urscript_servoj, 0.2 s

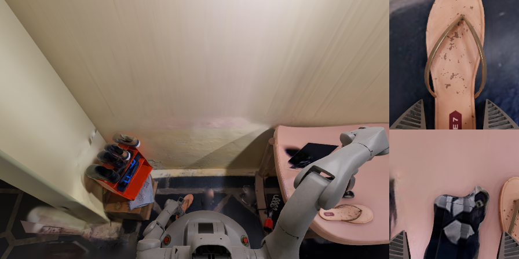R joints 104 -6 117 -74 -118 -63 -48, 354 -652 817, 0 -32 -95, -98 -17 5, 119. L joints 32 17 40 -48 -18 44 -10, 418 203 22, 17 -9 -98, -45 -89 0, 78. Camera -60 32 1655, 66 3 -75, 2 -100 -3
servoj([1.8134, -0.1021, 2.0481, -1.2877, -2.0520, -1.1039, -0.8378]) # right
rq_move(2) # right
servoj([0.5530, 0.2927, 0.6961, -0.8380, -0.3177, 0.7646, -0.1700]) # left
rq_move(89) # left

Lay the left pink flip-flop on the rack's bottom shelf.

rq_move(0) # right
servoj([0.5528, 0.2925, 0.6961, -0.8378, -0.3156, 0.7641, -0.1710]) # left
rq_move(85) # left
